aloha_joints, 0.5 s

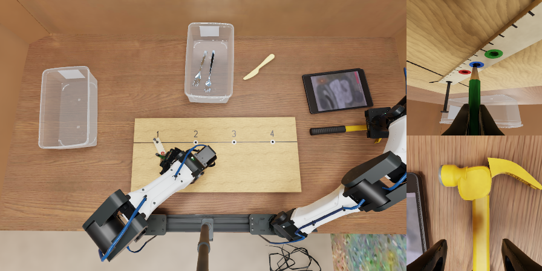R joints -43 127 103 -48 2 43, 358 -604 70, 18 -23 -96, -98 -8 -17, 49. L joints -47 98 55 -60 -40 67, 235 156 78, 34 57 -75, -86 50 -1, 10. Camera 145 0 919, 20 2 -98, 0 -100 -2
[-0.815, 1.705, 0.953, -1.040, -0.703, 1.175, 0.11, -0.743, 2.220, 1.797, -0.839, 0.037, 0.754, 0.53]

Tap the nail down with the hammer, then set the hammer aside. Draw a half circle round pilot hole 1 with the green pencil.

[-0.839, 1.722, 0.959, -0.837, -0.720, 1.487, 0.00, -0.743, 2.220, 1.797, -0.839, 0.037, 0.754, 0.54]
